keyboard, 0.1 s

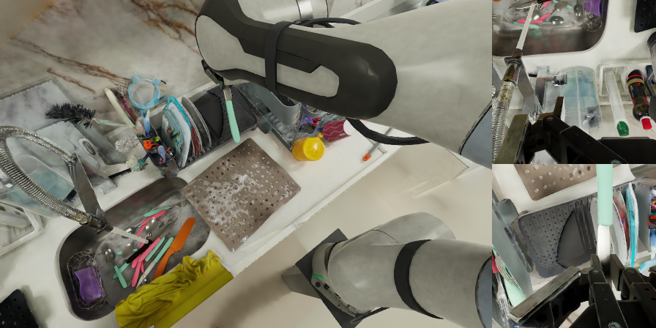R -51 439 444, -25 95 17, -91 -17 -37, 16. L -450 420 -57, -29 88 38, -83 -3 -56, 88. Camera 1014, 0 90 44, 100 0 0

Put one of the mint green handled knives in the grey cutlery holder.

R> d13 r9 w15 i2 q2 l1 x16
